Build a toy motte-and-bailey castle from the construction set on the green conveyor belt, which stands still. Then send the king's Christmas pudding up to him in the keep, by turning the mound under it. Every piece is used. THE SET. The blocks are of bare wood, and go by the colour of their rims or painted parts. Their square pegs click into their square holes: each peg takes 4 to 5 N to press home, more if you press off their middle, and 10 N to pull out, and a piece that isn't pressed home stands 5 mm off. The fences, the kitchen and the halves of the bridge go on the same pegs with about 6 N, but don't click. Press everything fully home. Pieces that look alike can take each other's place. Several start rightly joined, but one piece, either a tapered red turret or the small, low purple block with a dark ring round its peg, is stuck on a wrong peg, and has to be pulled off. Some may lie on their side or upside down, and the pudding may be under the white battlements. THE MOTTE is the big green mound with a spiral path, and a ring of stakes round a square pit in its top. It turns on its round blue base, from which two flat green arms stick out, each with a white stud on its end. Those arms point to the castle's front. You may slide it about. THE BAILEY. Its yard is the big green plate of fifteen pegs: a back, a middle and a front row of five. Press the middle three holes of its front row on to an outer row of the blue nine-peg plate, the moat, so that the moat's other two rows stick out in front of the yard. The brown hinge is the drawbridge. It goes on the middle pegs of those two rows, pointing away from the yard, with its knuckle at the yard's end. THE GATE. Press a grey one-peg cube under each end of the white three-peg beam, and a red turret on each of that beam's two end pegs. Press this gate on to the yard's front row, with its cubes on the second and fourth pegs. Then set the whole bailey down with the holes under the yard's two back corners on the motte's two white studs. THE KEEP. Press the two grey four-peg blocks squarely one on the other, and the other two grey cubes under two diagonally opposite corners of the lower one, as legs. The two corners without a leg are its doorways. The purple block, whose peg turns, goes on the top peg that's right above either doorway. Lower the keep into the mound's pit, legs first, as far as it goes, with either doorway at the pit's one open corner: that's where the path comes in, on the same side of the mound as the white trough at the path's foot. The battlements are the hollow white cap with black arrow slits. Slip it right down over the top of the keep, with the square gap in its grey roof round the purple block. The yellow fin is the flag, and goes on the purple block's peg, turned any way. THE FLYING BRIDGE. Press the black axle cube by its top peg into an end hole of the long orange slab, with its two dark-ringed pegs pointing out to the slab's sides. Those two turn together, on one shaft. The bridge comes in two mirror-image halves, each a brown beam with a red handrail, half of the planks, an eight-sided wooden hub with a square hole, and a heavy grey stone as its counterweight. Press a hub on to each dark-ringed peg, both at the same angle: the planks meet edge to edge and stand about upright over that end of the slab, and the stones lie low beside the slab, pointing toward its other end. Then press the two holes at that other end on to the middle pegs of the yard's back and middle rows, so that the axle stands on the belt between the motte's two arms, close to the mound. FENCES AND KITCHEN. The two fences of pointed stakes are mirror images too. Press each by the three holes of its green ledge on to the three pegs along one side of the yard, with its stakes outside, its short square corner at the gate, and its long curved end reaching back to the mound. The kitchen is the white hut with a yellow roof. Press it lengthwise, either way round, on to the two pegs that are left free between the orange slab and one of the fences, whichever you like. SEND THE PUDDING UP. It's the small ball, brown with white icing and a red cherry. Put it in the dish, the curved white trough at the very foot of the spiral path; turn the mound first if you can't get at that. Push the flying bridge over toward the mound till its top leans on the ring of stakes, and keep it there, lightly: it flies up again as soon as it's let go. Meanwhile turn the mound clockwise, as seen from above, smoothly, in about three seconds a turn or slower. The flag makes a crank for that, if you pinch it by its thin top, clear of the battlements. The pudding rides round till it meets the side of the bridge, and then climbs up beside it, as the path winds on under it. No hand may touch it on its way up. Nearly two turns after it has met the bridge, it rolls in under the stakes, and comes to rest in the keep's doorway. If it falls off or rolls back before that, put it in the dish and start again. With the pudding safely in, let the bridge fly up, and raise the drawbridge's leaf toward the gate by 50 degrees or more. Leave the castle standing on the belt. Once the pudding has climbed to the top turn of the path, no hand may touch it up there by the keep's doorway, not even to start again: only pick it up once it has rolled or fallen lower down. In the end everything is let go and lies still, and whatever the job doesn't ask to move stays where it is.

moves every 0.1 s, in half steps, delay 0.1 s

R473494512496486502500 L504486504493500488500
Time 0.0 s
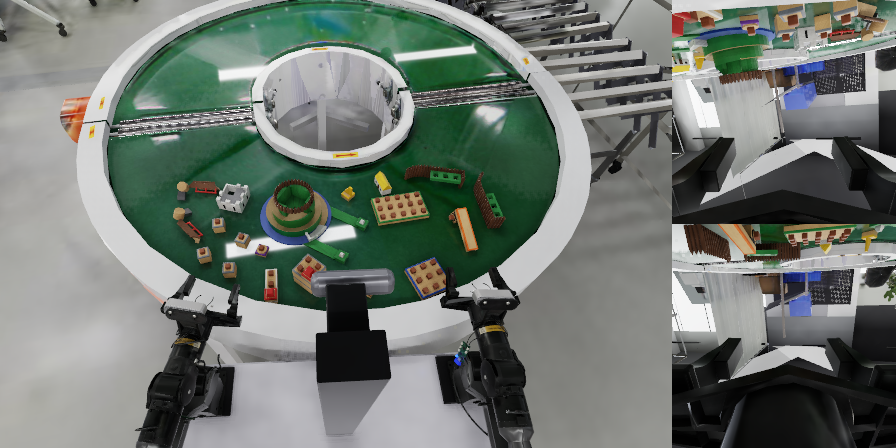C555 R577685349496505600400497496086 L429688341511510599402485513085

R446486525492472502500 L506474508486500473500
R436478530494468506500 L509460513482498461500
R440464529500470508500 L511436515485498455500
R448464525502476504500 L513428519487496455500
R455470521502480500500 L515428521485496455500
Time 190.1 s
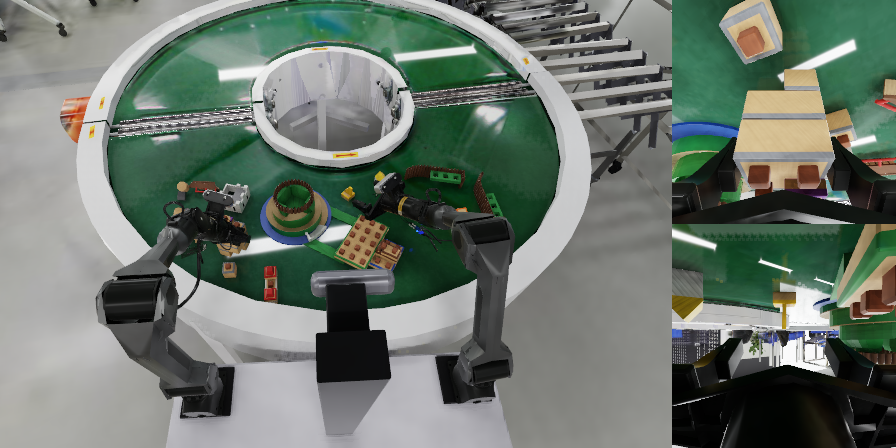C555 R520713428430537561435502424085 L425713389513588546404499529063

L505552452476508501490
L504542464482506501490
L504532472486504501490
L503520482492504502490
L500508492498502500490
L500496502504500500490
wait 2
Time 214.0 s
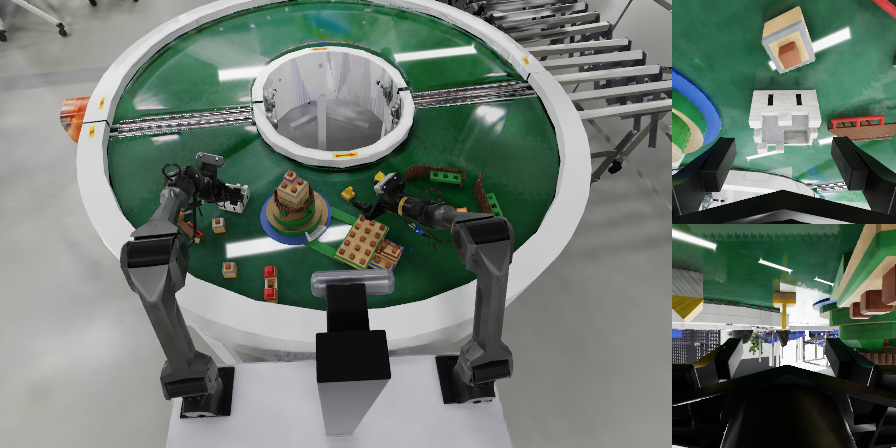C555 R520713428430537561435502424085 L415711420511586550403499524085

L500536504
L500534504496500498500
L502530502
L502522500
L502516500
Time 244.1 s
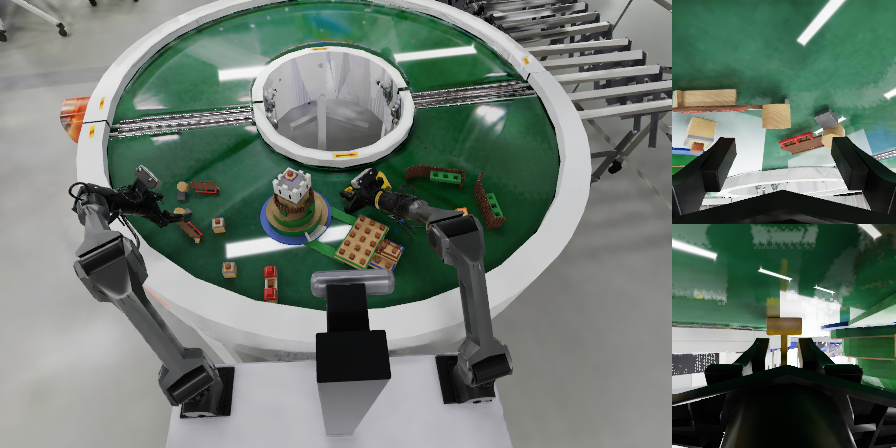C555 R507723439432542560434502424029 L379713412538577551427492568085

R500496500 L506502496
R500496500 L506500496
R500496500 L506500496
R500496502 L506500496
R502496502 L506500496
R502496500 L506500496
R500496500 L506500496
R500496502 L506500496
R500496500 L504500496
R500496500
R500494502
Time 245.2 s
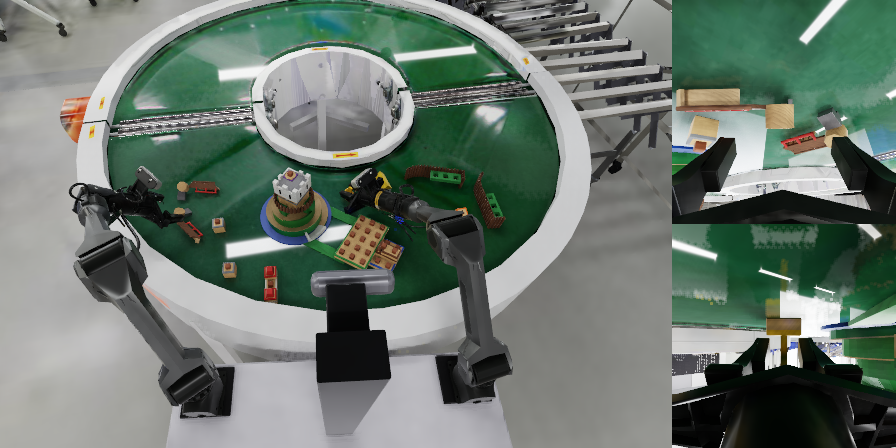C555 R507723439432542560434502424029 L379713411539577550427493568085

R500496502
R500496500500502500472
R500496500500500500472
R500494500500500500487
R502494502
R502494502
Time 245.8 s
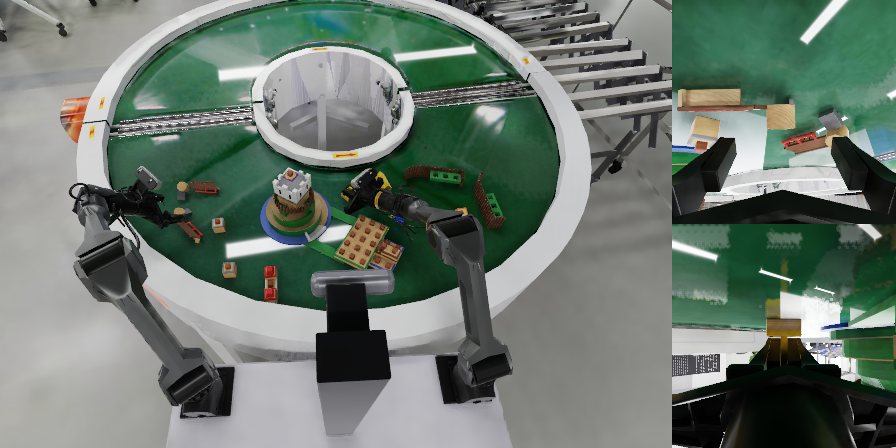C555 R507724439432542560434502425005 L380713411540577550427494568085

R502494502
R502494502
R502494502
R502494502
R502494502
R502496502
R502496502
R502496502
R502496502
R502496502
R502496500
R502496500
R502496500
R502496500
R502454502
R502410504502502502496
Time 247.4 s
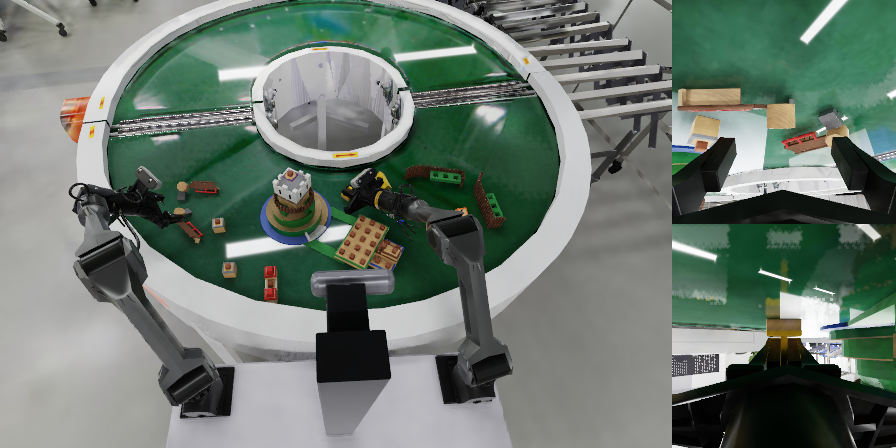C555 R507723439432542560435502424005 L380713411540577550427493568085

R504382528514512503496
R505372550526520501496
R510384563530528498496
R508390565528532500496
R511388559526536499496
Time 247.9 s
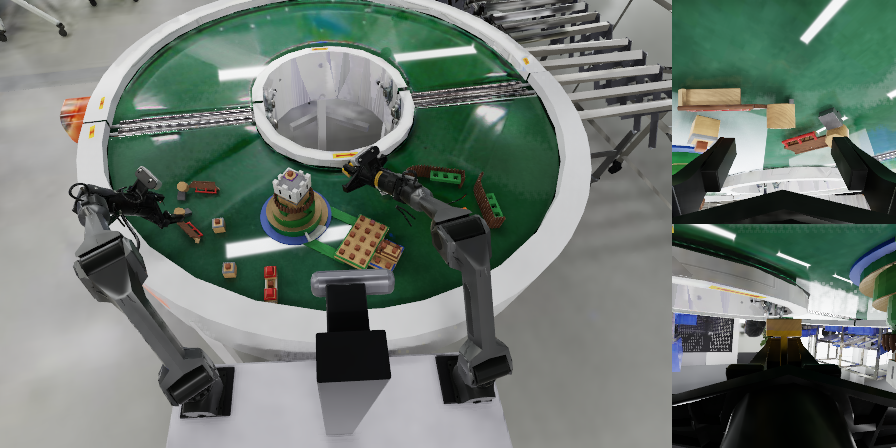C555 R508699449440532573426513434005 L380713411540577550427493568085

R513382555524538499496
R504376538516540499496
R493372524506538498496
R472402494498524500496
R469438482494506500496
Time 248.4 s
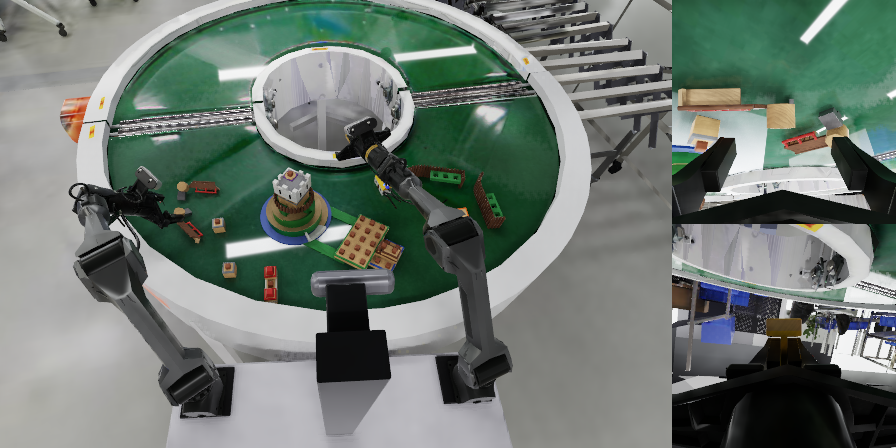C555 R509679458461525589412519456005 L380713411540577550427493568085

R450458467488492497496
R444466465484486495496
R432466456486478497496
R423470450490472497496
R427478452492472498496
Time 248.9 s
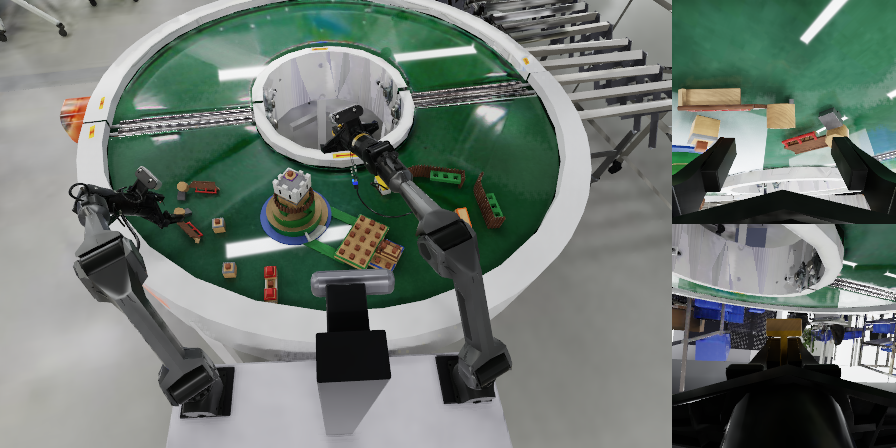C555 R497672450456538581415512448005 L380713411540577550427493568085

R427480452496472500496
R427482450498470500496
R434488456498472502496
R433488452498470502496
R431488448500468504496
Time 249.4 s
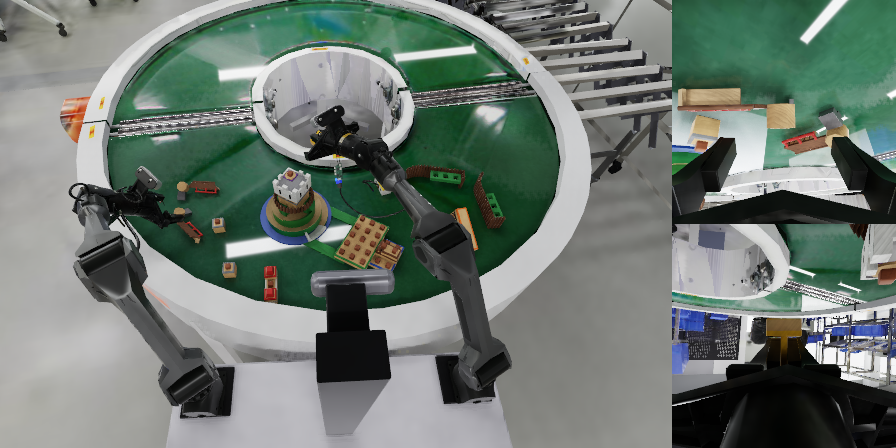C555 R483670439440542568428507431005 L380713411540577550427493568085

R441490455500472504496
R439492452502470504496
R441494453502472504496
R444496455500472506496
R460498468500482504496
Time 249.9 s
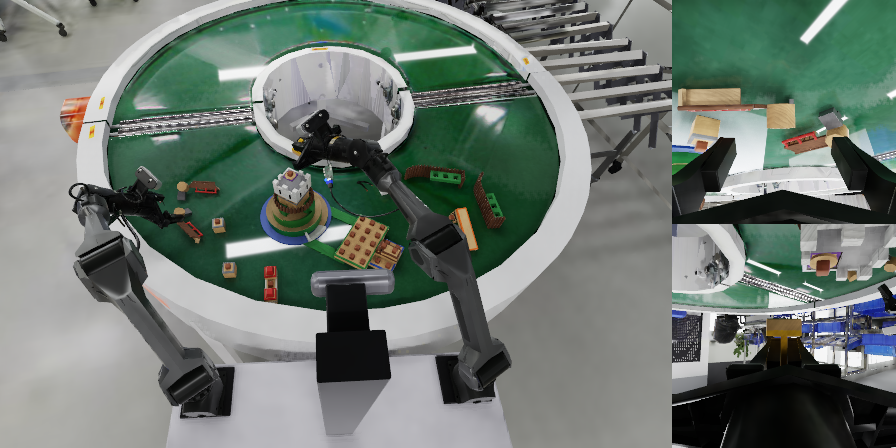C555 R471668430427542554443505418005 L380713411540577550427493568085

R473512478500488504496
R481522487500492504496
R484530491500494504496
R486522493500496504496
R488514495
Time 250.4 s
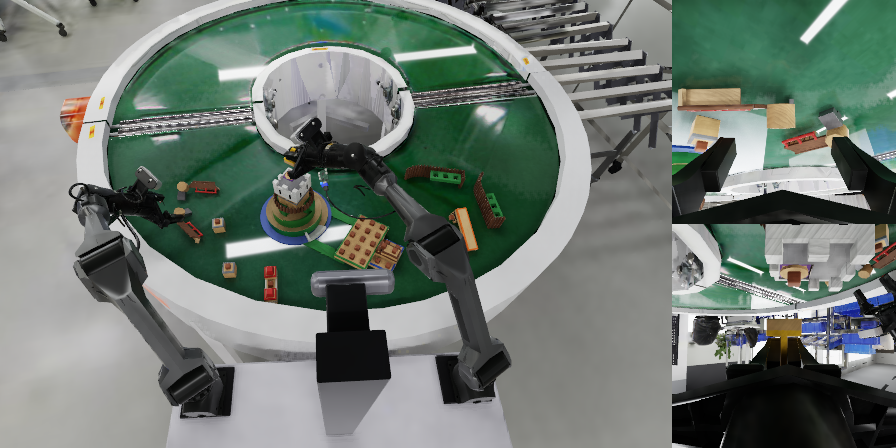C555 R467673426423542548449504414005 L380713411540577550427493568085

R488510495502498504496
R488512495500498504496
R488512493500496504496
R488512493
R490512495
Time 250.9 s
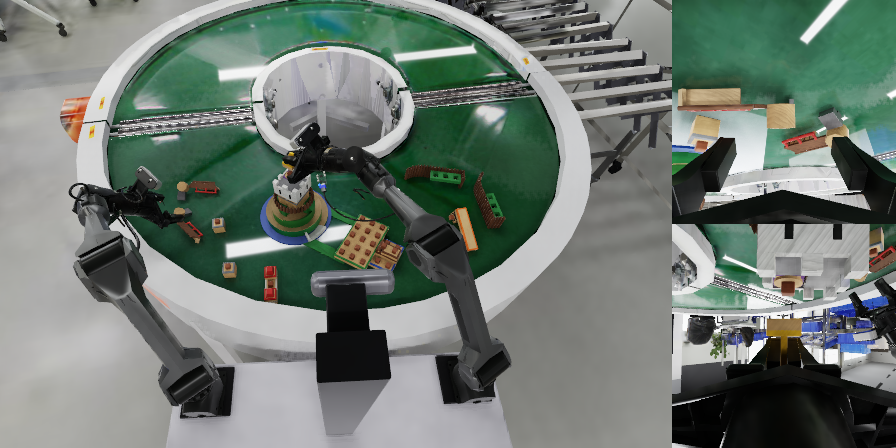C555 R466675425421541546451504413005 L380713411540577550427493568085

R494508498
R494504498
R494502498
R494502498
R494502498
R494502498
R496502498
R496502498
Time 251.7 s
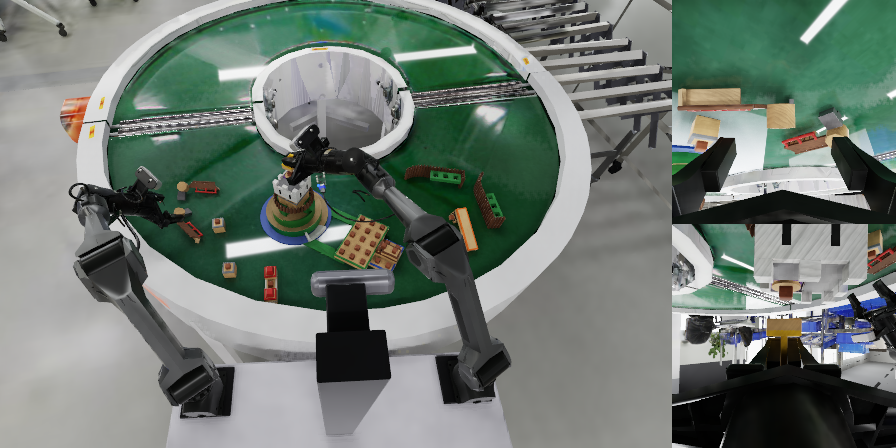C555 R465676425421541546451504413005 L380713411540577550427493568085

R496502498
R496500500
R496500500
R496500498
R496500498
R496502500
R496504502500498504496
R496510502
R496516502
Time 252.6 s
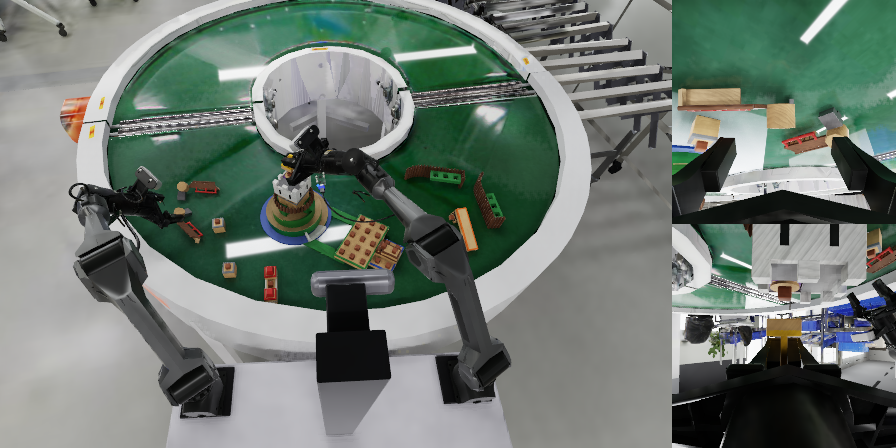C555 R465676425420540545452503412005 L380713411540577550427493568085

R500524504
R500526504
R500526504
R500522502
R500516502
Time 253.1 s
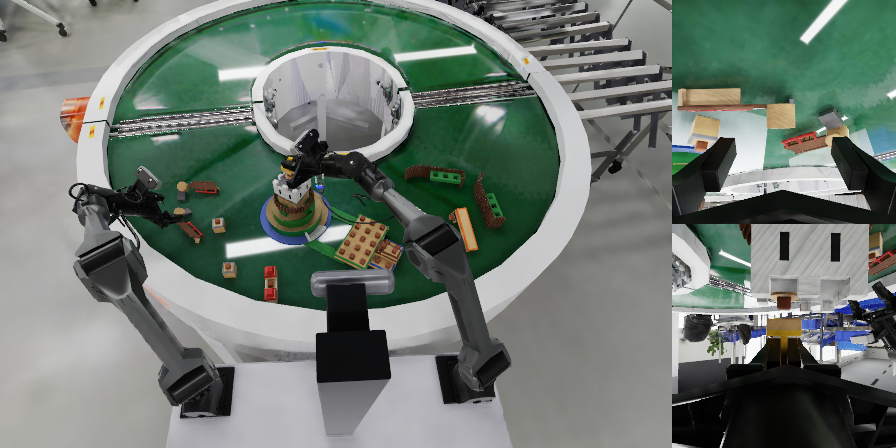C555 R465679425420539545452503412005 L380713411540577550427493568085

R500512500
R500508500
R500508500
R500506500
R500506500
R500506500
R500506498
R500506500
R500506500
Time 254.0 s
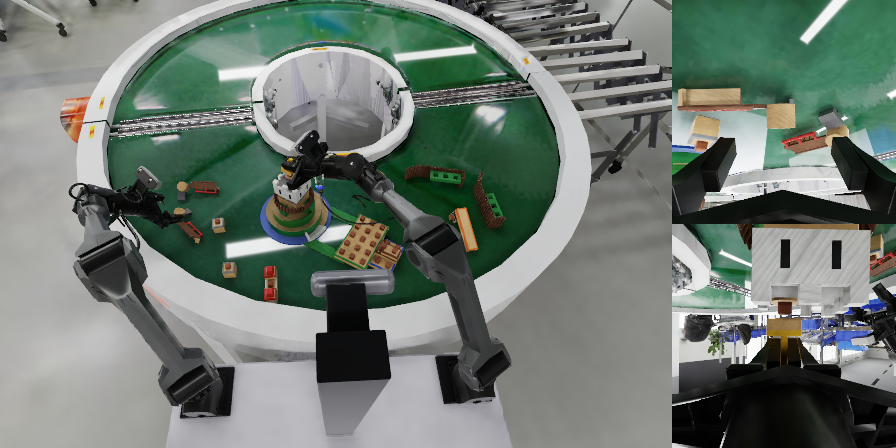C555 R465680425420539546452503412005 L380713411540577550427493568085

R500506500
R500506500
R500504500
R500504500
R500506500
R500506500
R502508500
R500510500
R500512500
R500512500
R502514500
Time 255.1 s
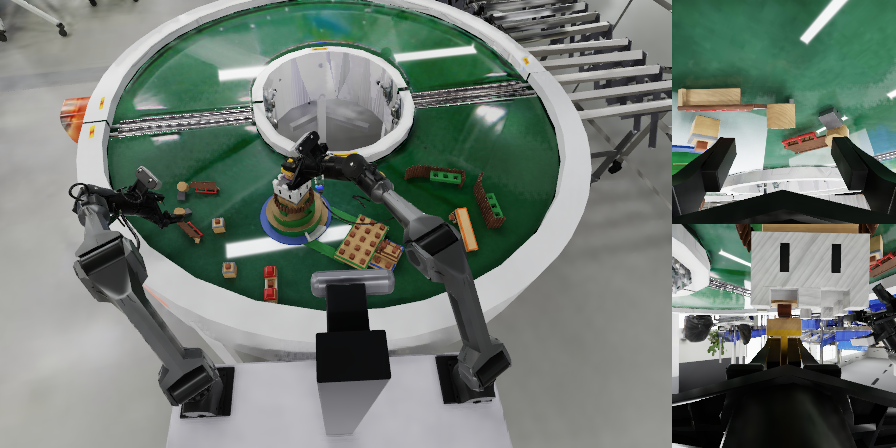C555 R465681425420539545452503412005 L380713411540577550427493568085

R500514500
R502512496
R502510492
R501510490
R497510488
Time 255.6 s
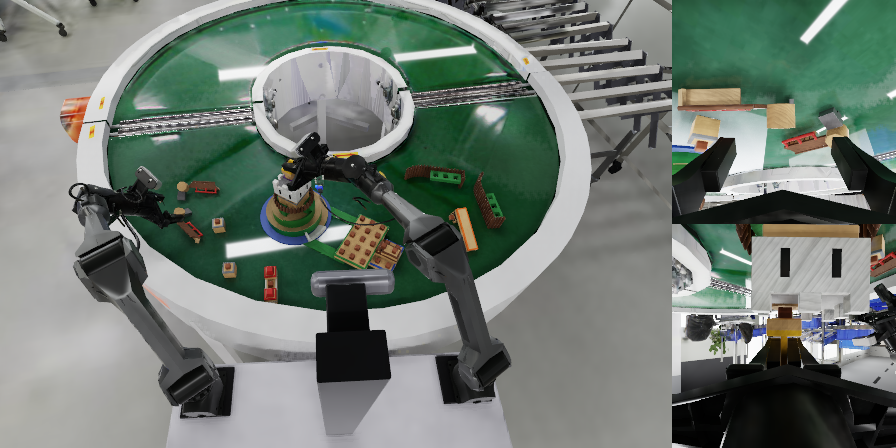C555 R465681425420538546451503413005 L380713411540577550427493568085

R492510494
R490510497
R492508504
R494510506496496498496
R500510502496494498496
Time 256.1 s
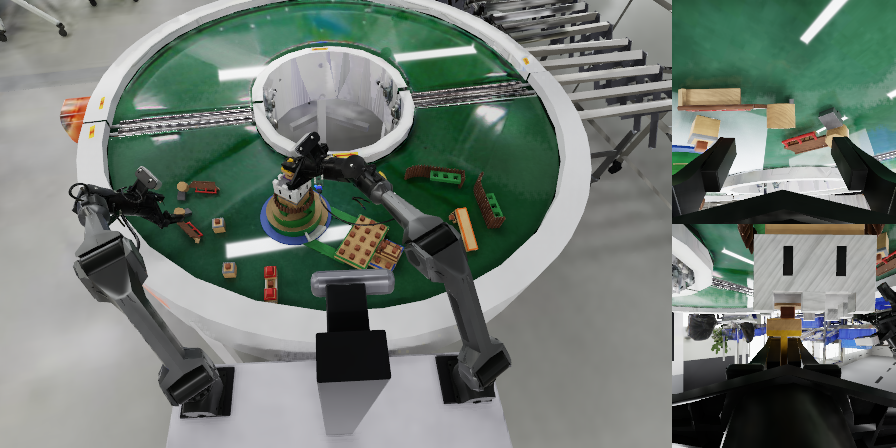C555 R465681427420538547450503413005 L380713411540577550427493568085

R506510496496494496496
R509510490498494496496
R511510489
R507512486
R503512484
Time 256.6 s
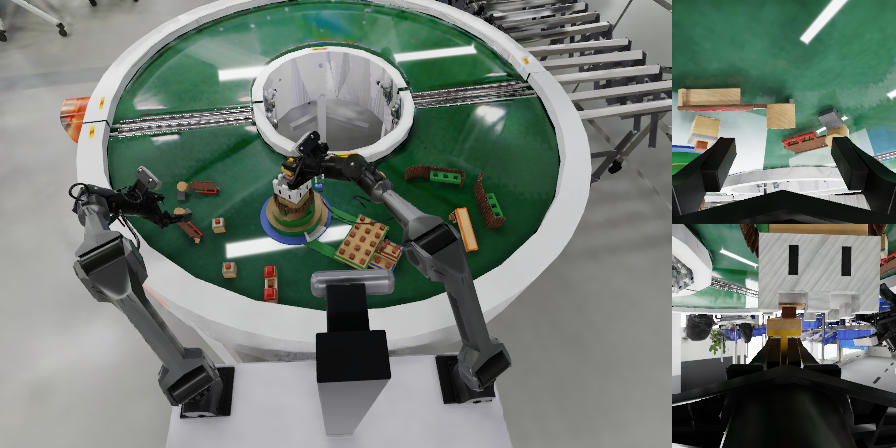C555 R465681426420538546451503413005 L380713411540577550427493568085

R499536486492496494496
R495560488491494489496
R495580486487490485496
R497598482485488481496
R497594480485490483496
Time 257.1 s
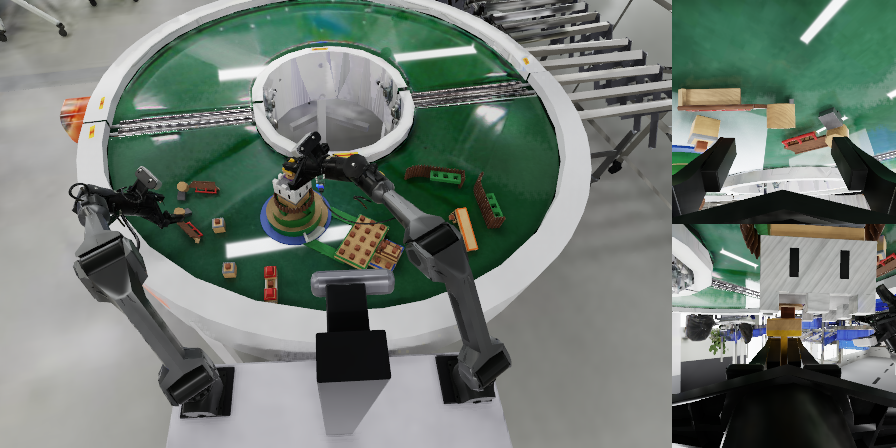C555 R465681426420538546451504413005 L380713411540577550427493568085

R497592480485490483496
R497592482485490483496
R497592482485490483496
R497570484489492489496
R495548488490494493496
R496528492494496498496
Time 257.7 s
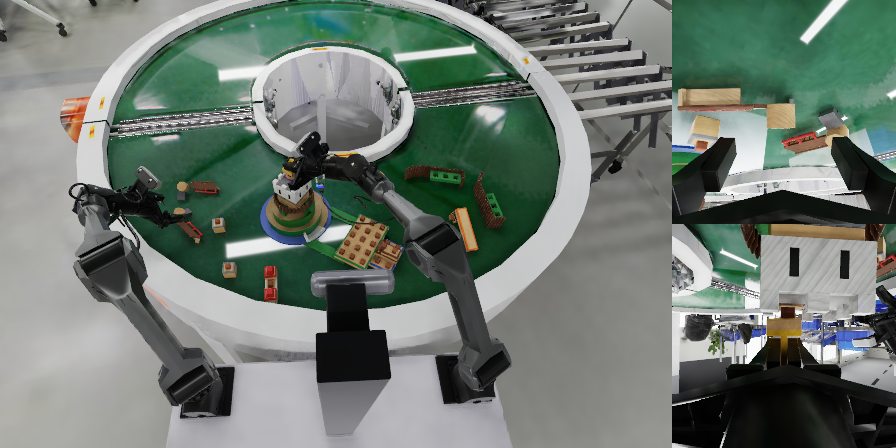C555 R465681426420539546452504412005 L380713411540577550427493568085

R496510496496498502496
R496512496
R496514496
R496514496
R496516496
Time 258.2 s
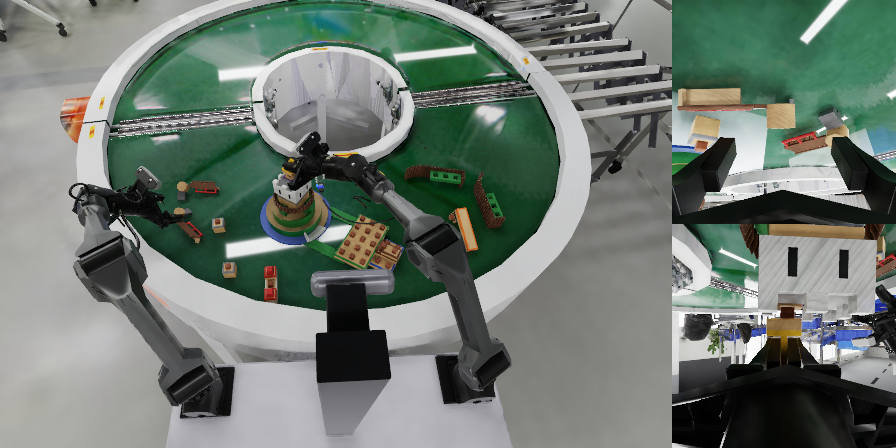C555 R465681426420538546452504412005 L380713411540577550427493568085

R498514496
R498514496
R496516496
R496514496
R498514496
R498516496
R496516496
R496514496
R498514496
R498506496496500500496
R498498496496502500496
R498490496496504500496
R498484494
R498484494
R498486494
R498486494
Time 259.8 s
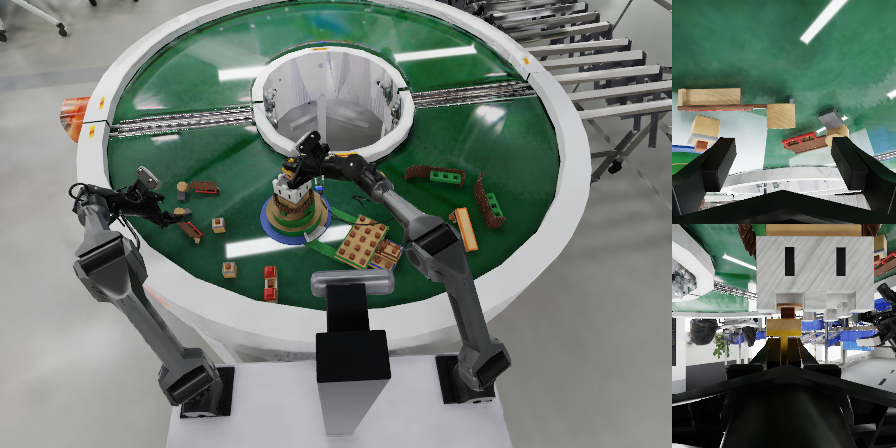C555 R465681426421540547449501414005 L380713411540577550427493568085

R496486492
R496486492
R496486492
R496486492
R496484492
R498486494
R498490496
R498494496
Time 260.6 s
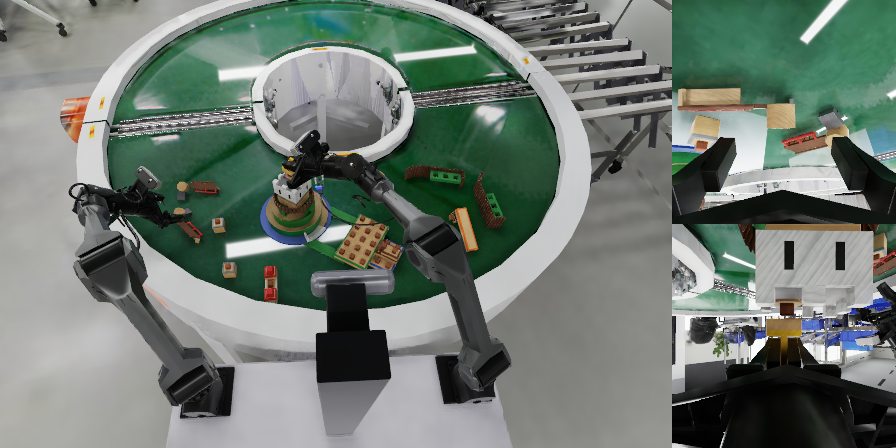C555 R465680426421540547450502414005 L380713411540577550427493568085

R498496496
R498496496
R498496496
R498496496
R498496496
R498496496
R498496496
R498496496
R498496496
R498496498
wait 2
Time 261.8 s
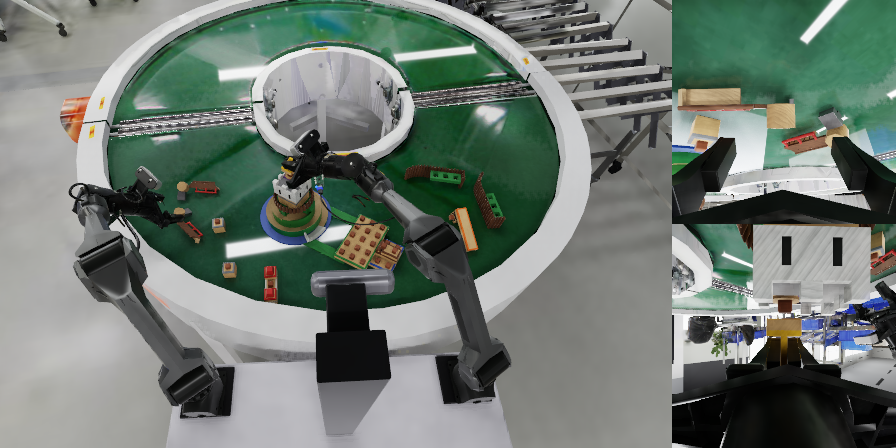C555 R465679426421539547450502413005 L380713411540577550427493568085

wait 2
R502506500498502500496
R502510500
R502512500498502498496
R502516500
R502512500
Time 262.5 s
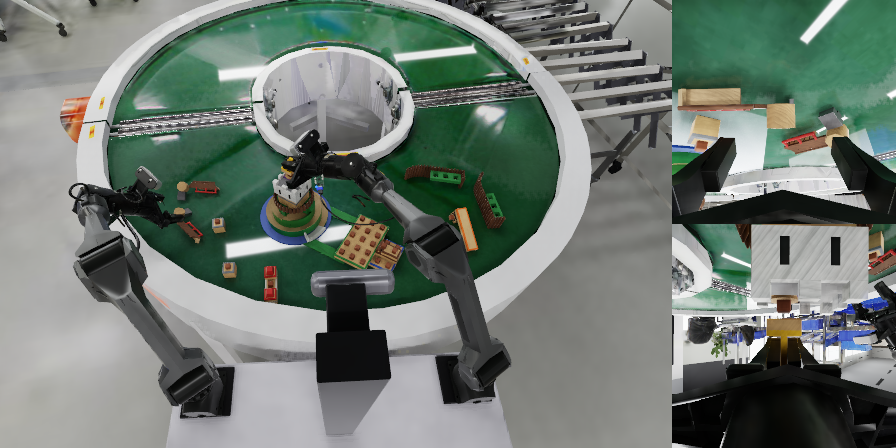C555 R465680425421540546450502413005 L380713411540577550427493568085

R502512502
R502508504
R504506504
R502506504
R502506504
R504506504
R504506504
R504506504
R502506504
R504506504
R502504504
R504506504
R506504506
R508504508
R508504508
R506502506
R504504506
R504504504
R504502504
R504504506
R504502506
R504502504
R504502504
R504502504
R504502506
R504502506
R502502504
R502502504
R502502504
R502502504
R502502504
R502502506
R504502506
R504504506
R504506508
R504508508
R504510508498504500496
R504512508
R504514508
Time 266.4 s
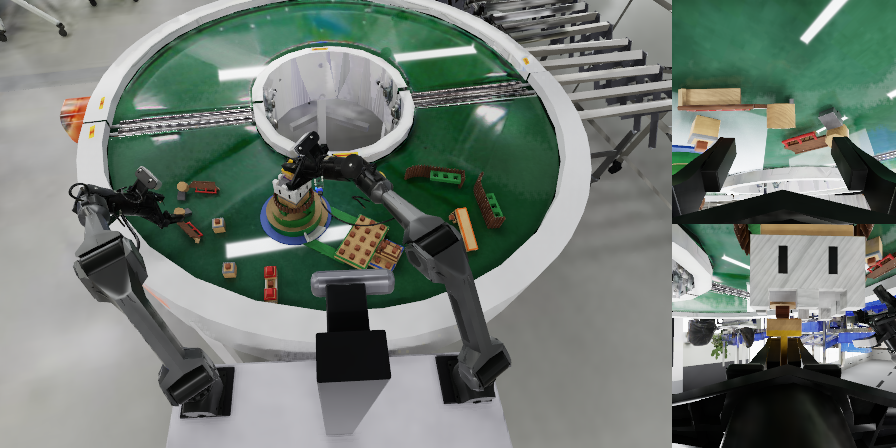C555 R465681425421541546450502413005 L380713411540577550427493568085

R504518508
R504520508
R504522508496502498496
R502522508
R502524508
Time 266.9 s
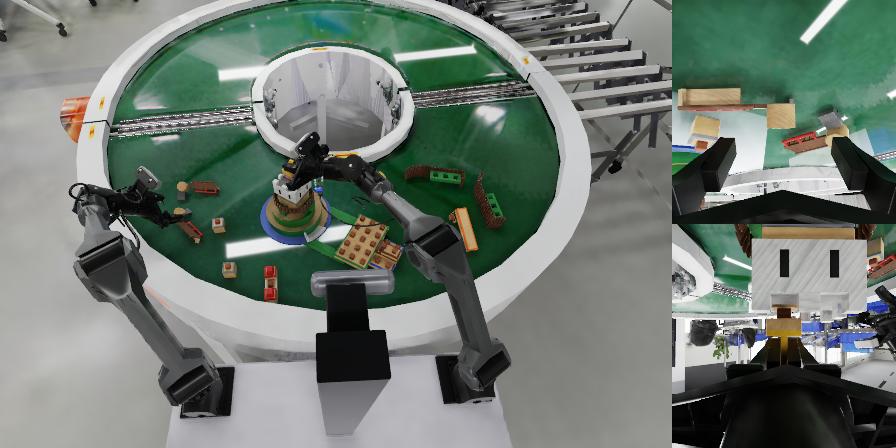C555 R465682425422541547449502414005 L380713411540577550427493568085

R502524508
R502522506
R502520506
R502520506
R502518508
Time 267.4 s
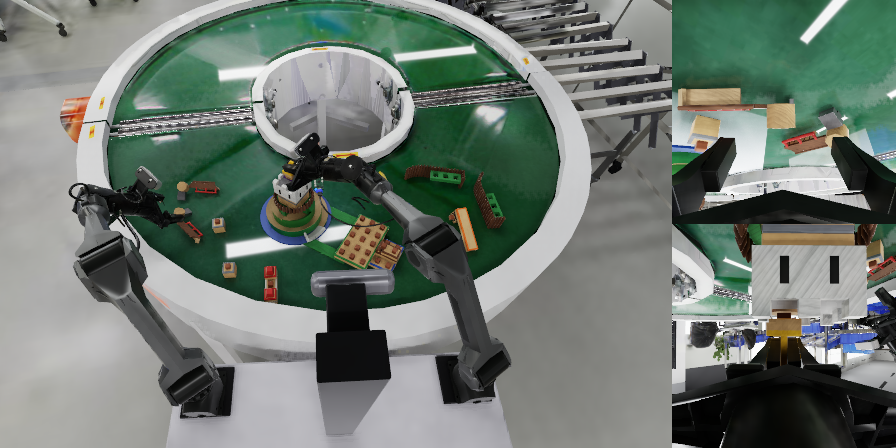C555 R465683425422541547449501414005 L380713411540577550427493568085

R502518508
R502518506
R502518506
R502518506
R502518506
R502518506
R502518506
R502518506
R502518506
R502516506
R502514504
R502514504
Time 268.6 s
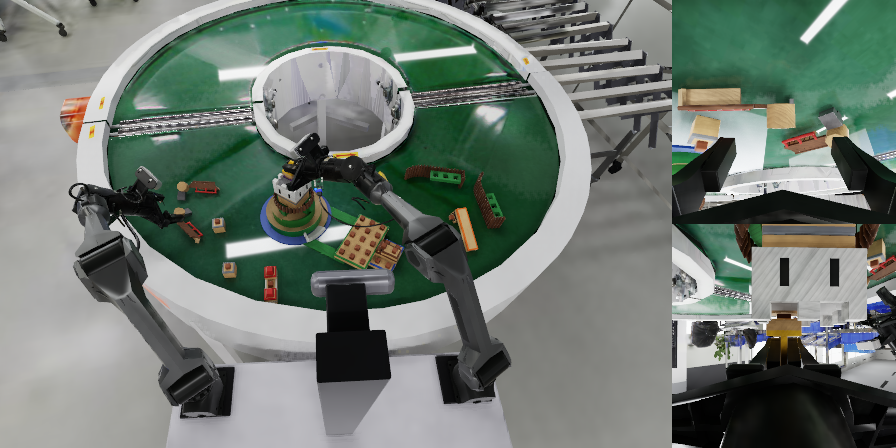C555 R465683426422541547449501414005 L380713411540577550427493568085

R502514504
R502514502
R502514502
R502514502
R502514502
R502514502
R502514502
R502512502
R502512502
R502512502
R502512502
R502512502
R502512500
R502510500
R502510500
R502510500
R502510500
R502512500
R502510500
R502510500
R500536496496498494496
R499562490496496492496
R499586484493492488496
R499602480489490483496
R501626474481488477496
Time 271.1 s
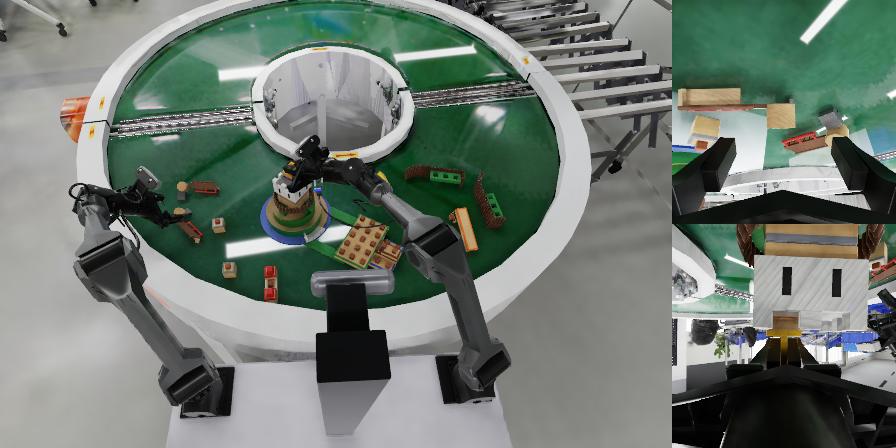C555 R465684426422540547449502414005 L380713411540577550427493568085

R504650468478486473496
R504672460474484468496
R509694456470482464496
R511714451466480460496
R515734443462478458496
R515730445462480458496
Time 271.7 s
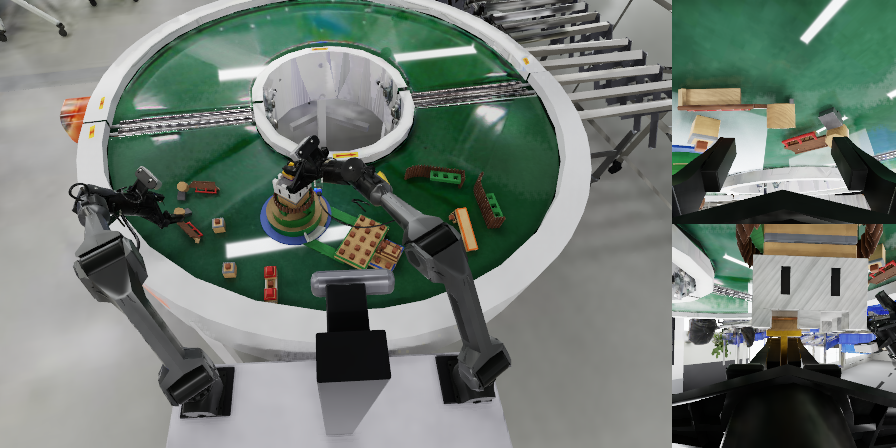C555 R465684425421540547450503413005 L380713411540577550427493568085

R515726447464480460496
R515726447464480460496
R515726447464480460496
R511702455468482464496
R508678460472486468496
R506658468476488473496
R503634474479490479496
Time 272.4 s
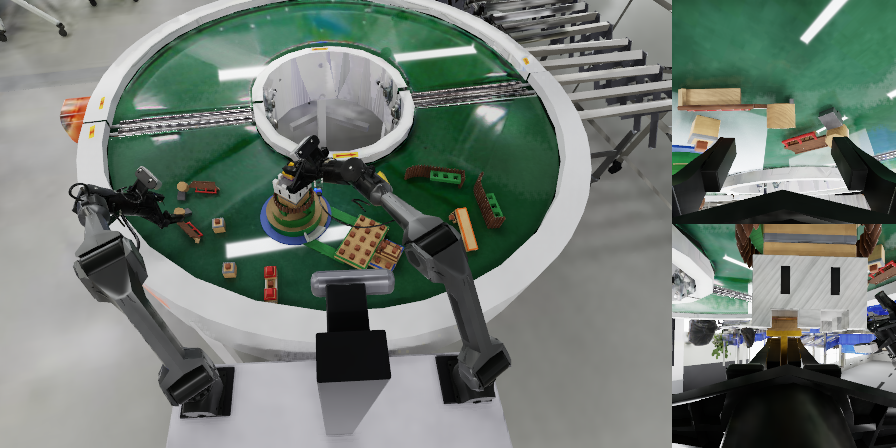C555 R465684425422541547450503413005 L380713411540577550427493568085

R503610482483494483496
R501588488487496487496
R500564492490498491496
R500540496494500496496
R500518500498502500496
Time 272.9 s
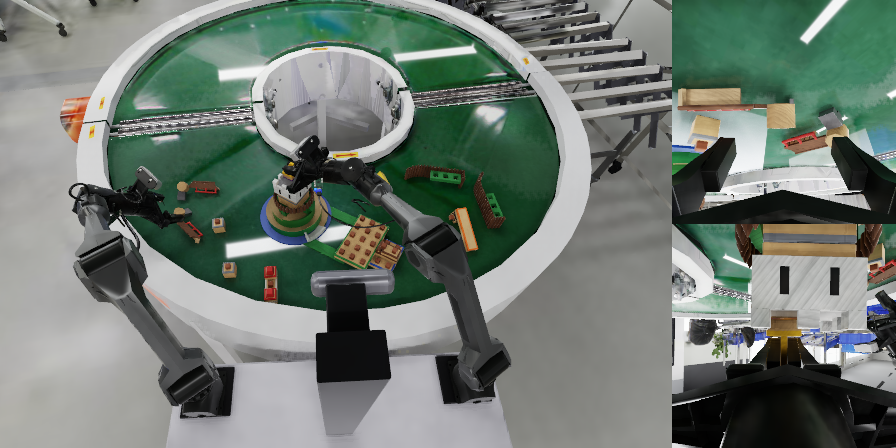C555 R465684426421540547450503414005 L380713411540577550427493568085

R500494502500504504496
hold
hold
hold
hold
R500502500500500500524
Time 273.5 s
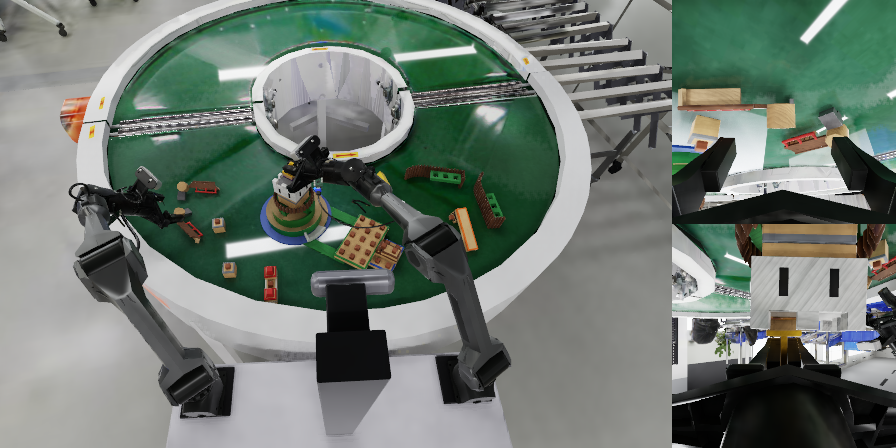C555 R465684426422539548448502414005 L380713411540577550427493568085

R500502500500500500524
R500498500500498500515
R496496492
R503484488
R509472484
R517460479
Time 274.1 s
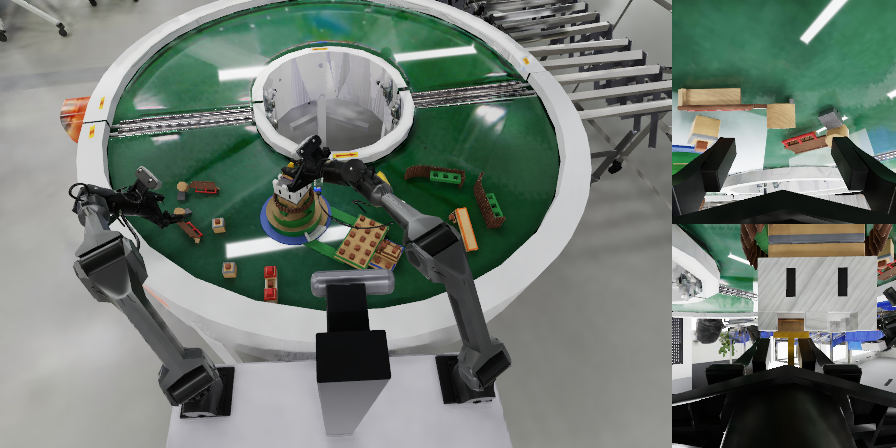C555 R466684427422539550447501415027 L380713411540577550427493568085

R521448475
R517448481
R507452486504496502500
R501458488504496502500
R499464488504496502500
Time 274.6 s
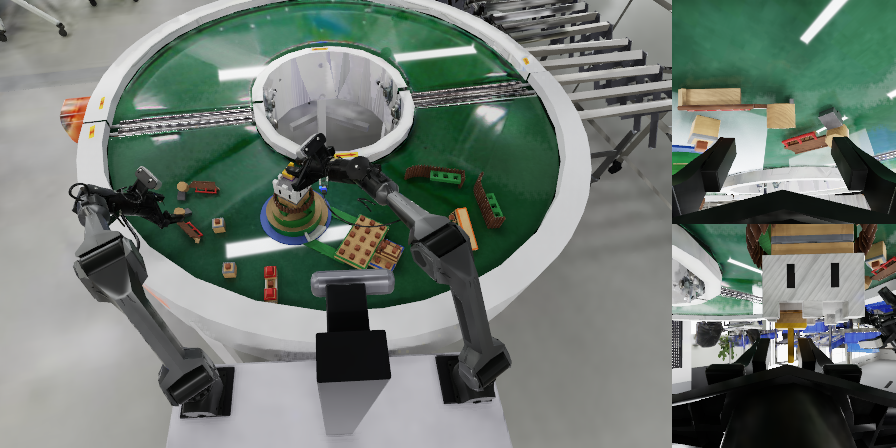C555 R469682425423541549447501415027 L380713411540577550427493568085

R499466488504496502500
R499466490506496502500
R499464490506496502500
R499462490506496504500
R497458490506496504500
